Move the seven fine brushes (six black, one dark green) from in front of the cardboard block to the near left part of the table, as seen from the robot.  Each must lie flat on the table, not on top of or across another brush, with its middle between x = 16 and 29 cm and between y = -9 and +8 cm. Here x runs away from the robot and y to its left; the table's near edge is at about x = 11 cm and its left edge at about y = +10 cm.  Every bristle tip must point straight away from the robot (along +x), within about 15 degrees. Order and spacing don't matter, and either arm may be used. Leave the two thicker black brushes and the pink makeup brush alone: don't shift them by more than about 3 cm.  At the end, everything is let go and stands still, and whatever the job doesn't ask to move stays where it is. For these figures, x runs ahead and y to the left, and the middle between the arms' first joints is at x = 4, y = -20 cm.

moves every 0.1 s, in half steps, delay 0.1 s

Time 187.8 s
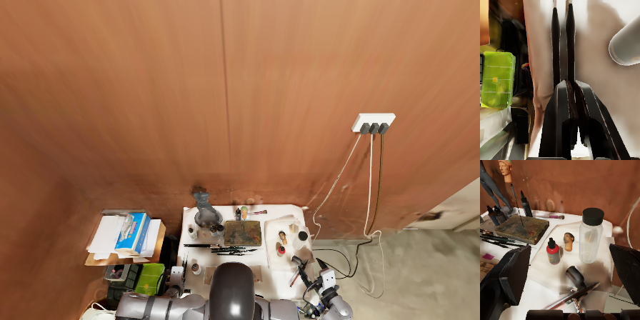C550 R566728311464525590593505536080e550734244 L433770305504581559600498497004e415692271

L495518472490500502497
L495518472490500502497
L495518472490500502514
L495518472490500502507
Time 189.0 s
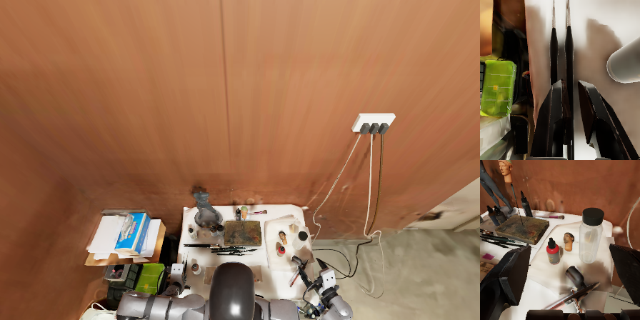C550 R566728311464525590593505536080e550734244 L433769309504577563600498497011e415692272

L498508480493498501500
L498508480494498499500
L499510476491500501500
L499510478493500501500
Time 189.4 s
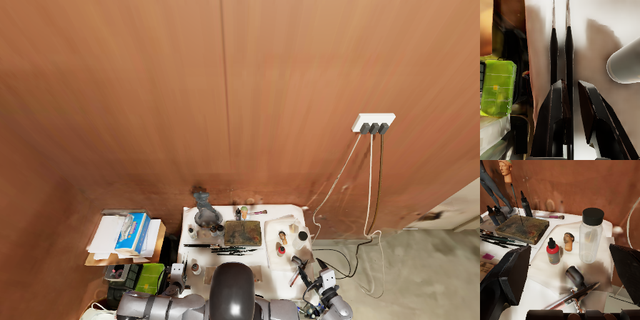C550 R566728311464525590593505536080e550734244 L433768310503577563600498497011e415692272

L497510477493500501500
L497494477491500501500
L497480477491500501500
L495464487492514494507
L494462498492528488507
L487464510490538487505
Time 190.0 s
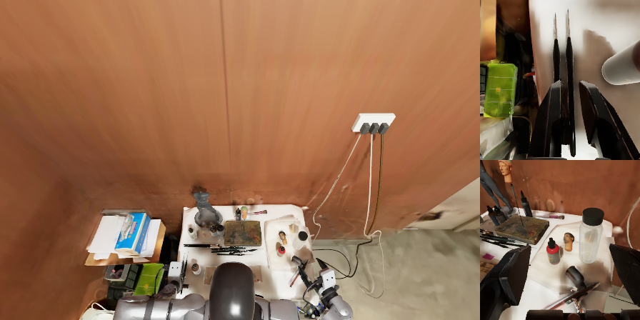C550 R566728311464525590593505536080e550734244 L432762311507577564600497492015e416687268

L491474516489542489500
L495478522489542491500
L502480525490542493500
L506486522491534496500
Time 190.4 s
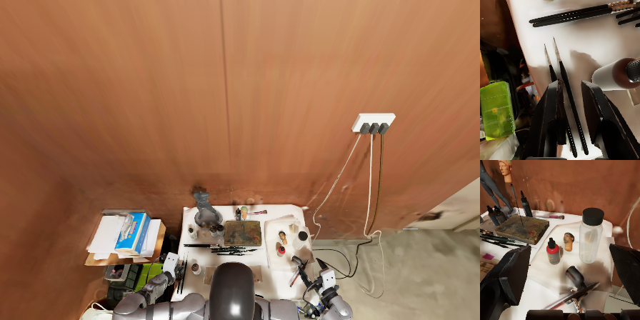C550 R566728311464525590593505536080e550734244 L432756316529576558594489467018e418683264

L508494517492530499500
L509496515493526501500
L506498511495520502500
L509498510495520502500
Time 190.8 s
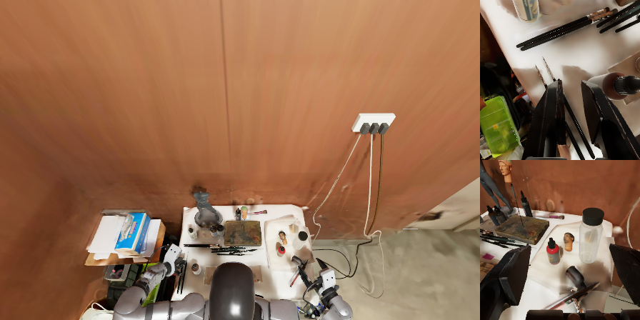C550 R566728311464525590593505536080e550734244 L435753321541576550586486451018e417684266

L511500511494522499500
L513498514496524500500
L508500512495520502500
L511500511497520503500
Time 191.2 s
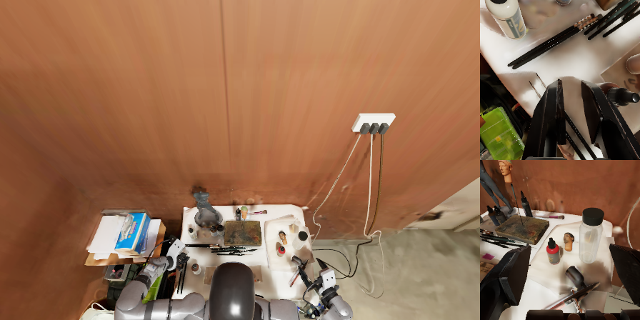C550 R566728311464525590593505536080e550734244 L439751325549576543578484440018e416686269

L515502511495520502500
L517502512497522503500
L513502510497520503500
L513504510497520503500
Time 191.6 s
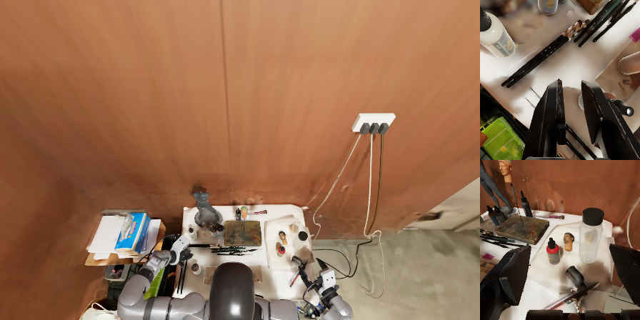C550 R566728311464525590593505536080e550734244 L443750328555576535569483430018e416688273

L516504509497520503500
L520506509498520504500
L520506509498520504500
L521508507499520502500
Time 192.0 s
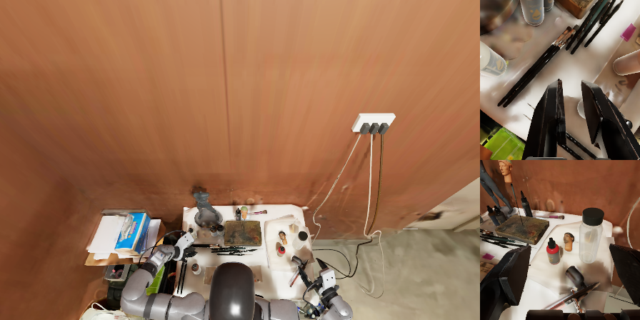C550 R566728311464525590593505536080e550734244 L448750330559576527559482421018e416690277

L522508505499518502500
L522508505501518503500
L526508505501520503500
L518508503500516504500
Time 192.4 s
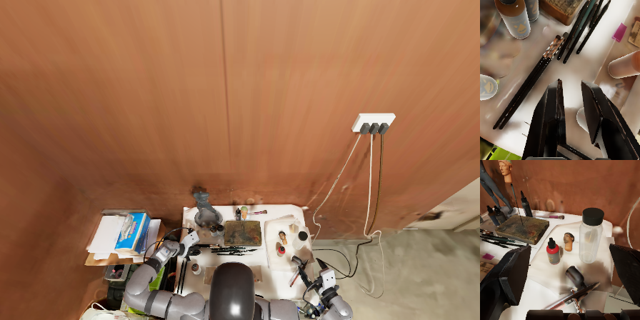C550 R566728311464525590593505536080e550734244 L454751331562576520549482415018e417692281

L518508503500514504500
L521510502500514504500
L527512503501516503500
L525512502501516503500
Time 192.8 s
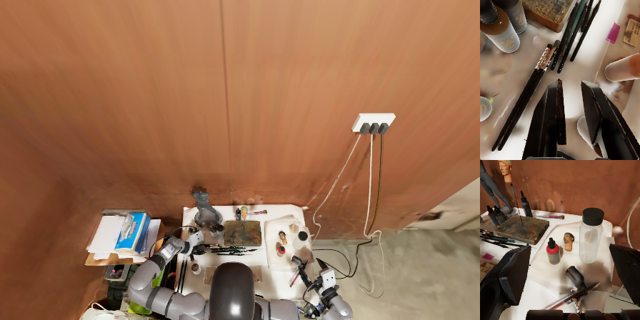C550 R566728311464525590593505536080e550734244 L459752331563576514540483410018e418694285

L523512501501516503500
L523512501503516503500
L525512502503516503500
L525514502504516502500
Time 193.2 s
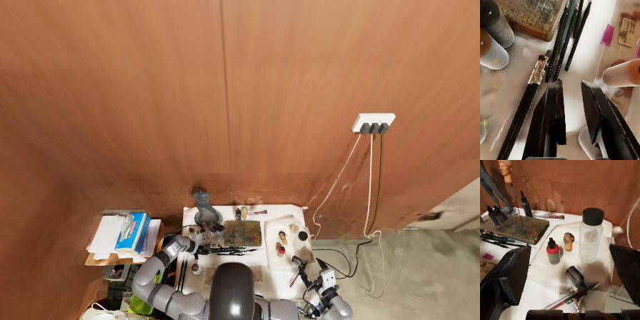C550 R566728311464525590593505536080e550734244 L464754331564576508531484406018e419696289

L528514501504516502500
L524514499504516502500
L525516498503516503500
L524518499503516503500
